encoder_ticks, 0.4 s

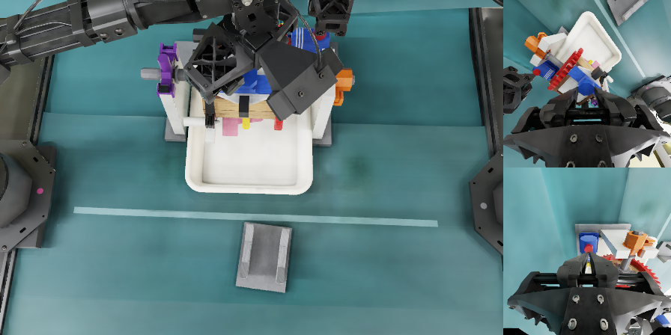R joints -37 22 -14 0 81 143, 277 -96 163, 0 0 -100, -100 1 0, 0. L joints 14 21 -29 5 98 59, 129 27 245, 8 2 -100, -70 71 -5, 33. Camera -176 0 785, 30 2 -95, 3 -100 -1
1631,2294,1893,2052,2971,3672,0,2204,2284,1723,2101,3159,2718,33

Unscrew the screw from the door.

1631,2294,1893,2052,2971,3672,0,2204,2286,1716,2101,3160,2148,22
